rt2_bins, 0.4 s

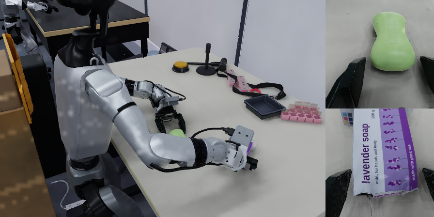R 330 -281 20, 64 42 -65, 51 -86 -5, 80. L 245 -65 10, -13 -90 -42, -99 11 7, 65. Camera -193 -736 612, 43 73 -53, 86 -50 0

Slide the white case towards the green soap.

0 127 129 128 128 128 129 0 128 128 128 128 128 128 48
